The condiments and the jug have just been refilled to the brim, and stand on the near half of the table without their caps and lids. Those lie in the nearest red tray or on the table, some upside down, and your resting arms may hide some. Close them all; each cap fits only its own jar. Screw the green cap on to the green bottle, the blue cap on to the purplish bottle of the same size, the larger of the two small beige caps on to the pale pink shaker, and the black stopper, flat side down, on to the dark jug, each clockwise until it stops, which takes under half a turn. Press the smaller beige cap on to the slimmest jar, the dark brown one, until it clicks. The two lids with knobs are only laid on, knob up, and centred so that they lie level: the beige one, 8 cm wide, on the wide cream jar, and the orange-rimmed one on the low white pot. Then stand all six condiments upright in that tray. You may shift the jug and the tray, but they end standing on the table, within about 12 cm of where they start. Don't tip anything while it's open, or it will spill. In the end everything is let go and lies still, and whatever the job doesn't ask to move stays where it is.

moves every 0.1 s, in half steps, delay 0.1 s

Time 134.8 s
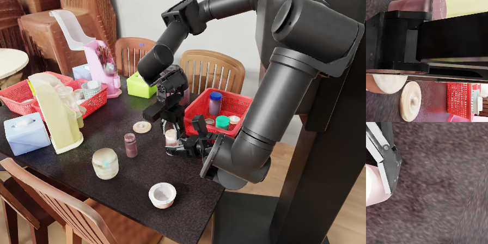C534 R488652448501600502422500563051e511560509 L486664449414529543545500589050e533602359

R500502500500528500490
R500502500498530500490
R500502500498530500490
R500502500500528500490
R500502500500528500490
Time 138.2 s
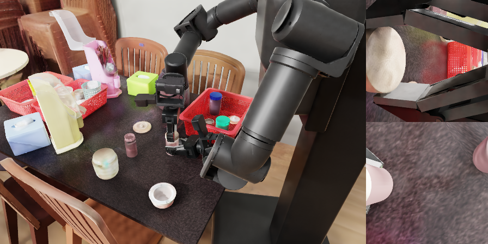C534 R489653448501600500521500598051e522570521 L486664449414529543545500589050e533602359

R500500500500532502490
R500502500500534502490
R500502500500534500490
R500502500500532500490e497500497
R500502498500534500490e493494496
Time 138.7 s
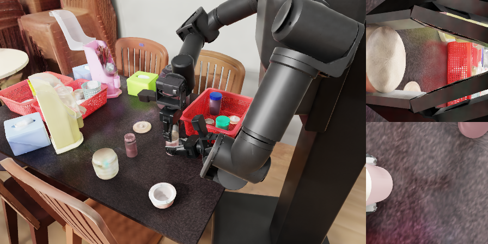C534 R489653448501600500550500587051e523572521 L486664449414529543545500589050e533602359

R500502500500532502490
R500502500500532502490
R500502500500534500490
R500502498500536500490e495502487
R500502498498536500490e490498486
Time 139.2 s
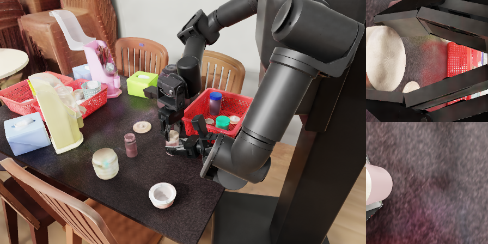C534 R490653448501600500572500569051e523574519 L486664449414529543545500589050e533602359

R500500500500534502490
R500500500500536502490
R500502498500538500490
R500502498500538500490e495506479
R500502498500538500490e492504477
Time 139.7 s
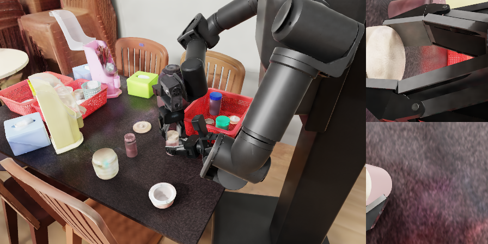C534 R490653448500600500593500538051e523576514 L486664449414529543545500589050e533602359

R500500498500534500490
R500500498500536500490
R500502498500538500490
R500502498498536500490
R500502498498536500490
